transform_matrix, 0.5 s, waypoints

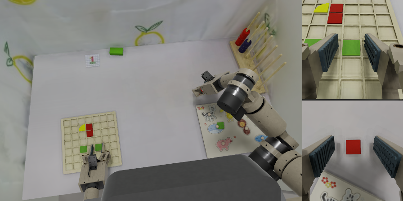R 451 -215 41, 30 16 -94, 47 -88 0, 52. L 266 219 23, 75 2 -66, 3 -100 0, 36. Camera 133 30 904, 32 -4 -95, -13 -99 0
right matrix: 0.831 0.467 0.303 0.451 0.438 -0.884 0.161 -0.215 0.343 -0.001 -0.939 0.041; gripper: 0.052
left matrix: 0.656 0.027 0.754 0.266 0.018 -1.000 0.020 0.219 0.754 0.001 -0.657 0.023; gripper: 0.036

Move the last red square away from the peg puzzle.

right matrix: 0.824 0.482 0.298 0.450 0.454 -0.876 0.163 -0.214 0.340 0.001 -0.940 0.019
